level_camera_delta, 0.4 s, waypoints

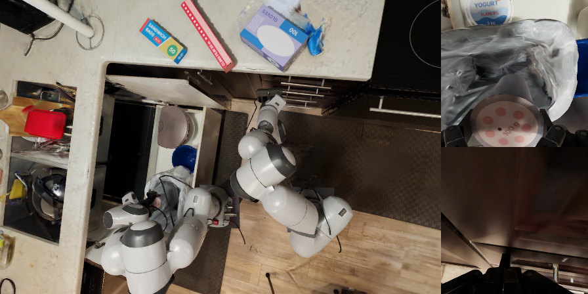R -28 1264 276, 6 79 60, 100 -5 -3, 0. L -652 1146 -325, 9 100 -2, 26 -1 97, 79. Camera 1775, -24 97 -1, 97 24 0

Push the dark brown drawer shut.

R494500467494501503544 L490526489499497500466
